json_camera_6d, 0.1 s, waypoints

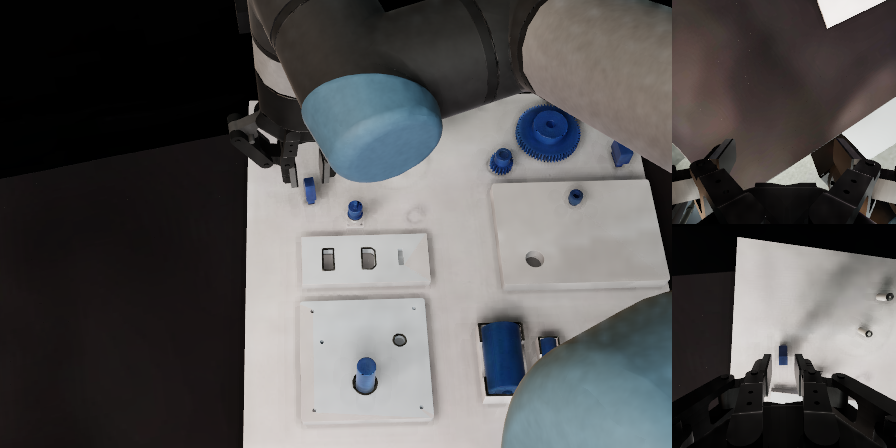R -25 -52 855, 0 48 88, 99 -14 8, 22. L -244 171 454, 2 47 88, 92 34 -20, 85. Camera 789, 0 -47 -88
{"right": {"position": [-0.025, -0.052, 0.855], "rotation": [-0.164, -0.868, 0.468, 0.986, -0.144, 0.080], "gripper": 0.022}, "left": {"position": [-0.244, 0.171, 0.454], "rotation": [0.390, -0.816, 0.427, 0.921, 0.335, -0.200], "gripper": 0.085}}

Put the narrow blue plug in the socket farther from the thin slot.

{"right": {"position": [-0.025, -0.041, 0.874], "rotation": [-0.179, -0.866, 0.468, 0.984, -0.157, 0.086], "gripper": 0.022}, "left": {"position": [-0.244, 0.171, 0.454], "rotation": [0.390, -0.816, 0.428, 0.921, 0.335, -0.200], "gripper": 0.085}}
